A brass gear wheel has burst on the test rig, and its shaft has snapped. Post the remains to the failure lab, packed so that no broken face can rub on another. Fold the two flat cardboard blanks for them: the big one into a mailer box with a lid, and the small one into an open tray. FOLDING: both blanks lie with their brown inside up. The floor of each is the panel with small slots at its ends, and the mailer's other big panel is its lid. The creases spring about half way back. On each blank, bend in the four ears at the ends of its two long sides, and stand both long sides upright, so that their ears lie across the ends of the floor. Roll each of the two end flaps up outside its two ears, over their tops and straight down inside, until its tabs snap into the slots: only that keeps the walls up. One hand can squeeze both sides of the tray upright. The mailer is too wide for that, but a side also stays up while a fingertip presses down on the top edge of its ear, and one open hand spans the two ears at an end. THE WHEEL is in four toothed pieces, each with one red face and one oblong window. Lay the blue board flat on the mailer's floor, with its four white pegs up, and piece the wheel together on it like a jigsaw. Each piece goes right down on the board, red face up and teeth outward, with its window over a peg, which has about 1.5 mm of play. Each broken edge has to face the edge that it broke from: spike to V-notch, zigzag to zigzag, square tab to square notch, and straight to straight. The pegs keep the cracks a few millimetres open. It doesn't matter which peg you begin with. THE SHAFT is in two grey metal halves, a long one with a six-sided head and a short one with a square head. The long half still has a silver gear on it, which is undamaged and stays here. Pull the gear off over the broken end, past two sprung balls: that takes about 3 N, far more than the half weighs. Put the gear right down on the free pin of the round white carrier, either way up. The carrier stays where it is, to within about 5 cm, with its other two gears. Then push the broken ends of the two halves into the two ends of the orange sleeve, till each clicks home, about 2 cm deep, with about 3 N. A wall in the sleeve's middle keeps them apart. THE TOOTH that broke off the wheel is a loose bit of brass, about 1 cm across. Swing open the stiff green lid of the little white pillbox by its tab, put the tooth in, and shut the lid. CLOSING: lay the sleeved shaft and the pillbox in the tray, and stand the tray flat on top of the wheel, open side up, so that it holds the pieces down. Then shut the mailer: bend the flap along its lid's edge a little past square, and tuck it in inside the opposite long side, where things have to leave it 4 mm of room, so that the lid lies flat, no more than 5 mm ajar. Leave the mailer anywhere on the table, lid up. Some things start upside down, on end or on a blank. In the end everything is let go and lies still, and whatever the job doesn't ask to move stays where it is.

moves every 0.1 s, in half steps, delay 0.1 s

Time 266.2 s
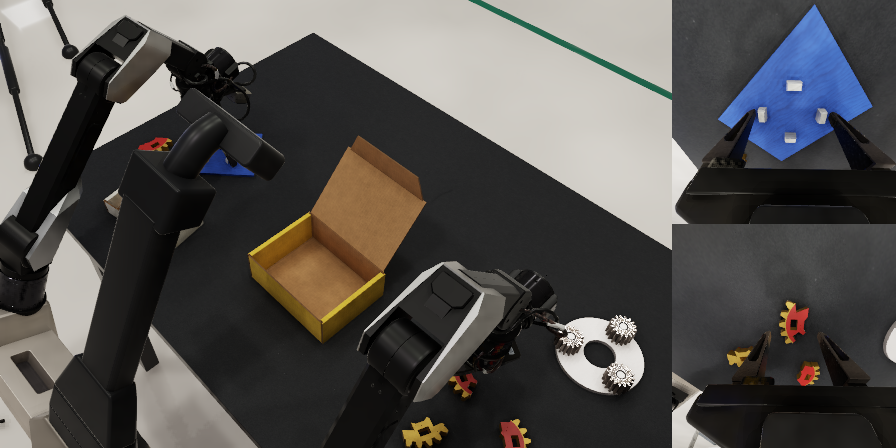C549 R551731374495598520597500525064 L440739508515598513566500425097

L500500500500500500463
L500500500500500500475
L500500500500500500475
L500500500500500500475
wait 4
L502466476500510500490
L502432452500518500490
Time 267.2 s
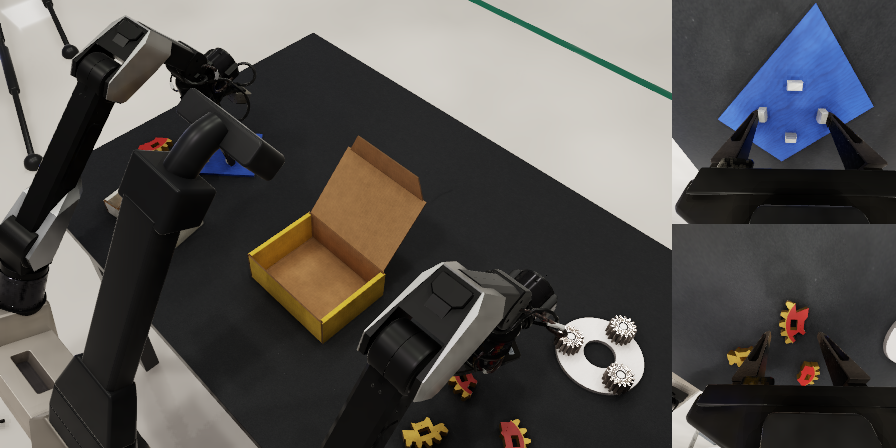C549 R551731374495598520597500525064 L440739508515598513566500425085

L508416423502522500490
L511414411504522498490
L513434411502520498490
L513448427504516496490
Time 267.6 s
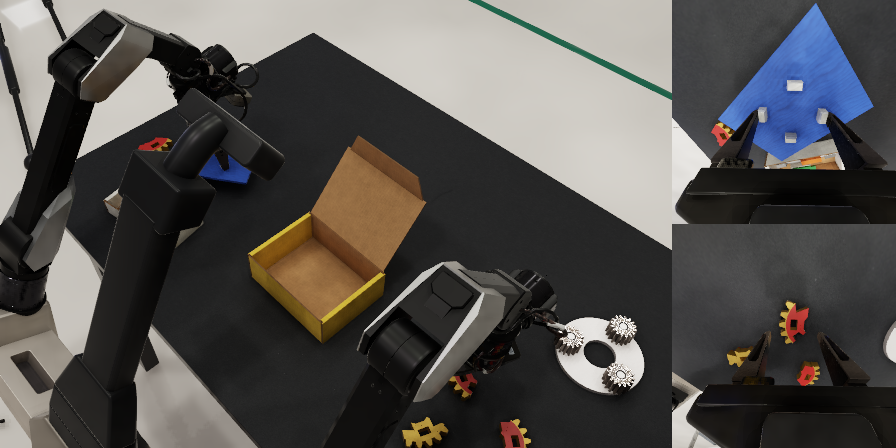C549 R551731374495598520597500525064 L441728494514599509556500417085

L513458433502516496490
L507470457502510498490
L517480457502508498490
L528488446502510500490
